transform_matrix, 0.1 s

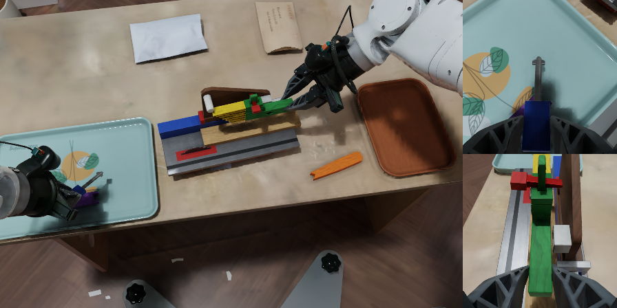R 520 -134 118, -8 70 -71, 99 11 -1, 18. L 399 303 83, 29 -29 -91, -65 -76 3, 21. Camera 87 43 824, 43 -6 -90, -14 -99 0
right matrix: -0.075 0.994 -0.082 0.520 0.705 0.111 0.700 -0.134 0.705 -0.005 -0.709 0.118; gripper: 0.018
left matrix: 0.701 -0.651 0.291 0.399 -0.583 -0.758 -0.291 0.303 0.410 0.034 -0.911 0.083; gripper: 0.021

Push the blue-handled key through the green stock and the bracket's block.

right matrix: -0.077 0.994 -0.082 0.520 0.705 0.113 0.701 -0.134 0.705 -0.004 -0.709 0.118; gripper: 0.000
left matrix: 0.780 -0.578 0.238 0.389 -0.545 -0.816 -0.194 0.235 0.307 0.022 -0.952 0.107; gripper: 0.000
